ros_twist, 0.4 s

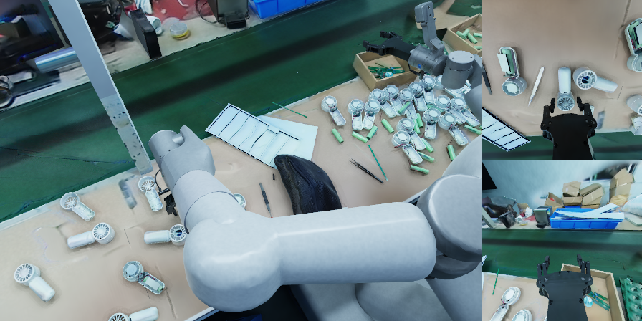R 564 -229 152, 96 14 -26, 13 -99 -3, 70. L 391 496 42, -1 1 -100, 1 100 1, 58. Camera -8 545 903, 45 -24 -86, -48 -88 0

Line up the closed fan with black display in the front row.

right_twist: {linear: {x: 0.000, y: 0.000, z: 0.000}, angular: {x: 0.00, y: 0.00, z: 0.00}}
right_gripper: {position: 0.070}
left_twist: {linear: {x: -0.048, y: 0.087, z: 0.055}, angular: {x: -0.01, y: -0.02, z: 0.87}}
left_gripper: {position: 0.047}
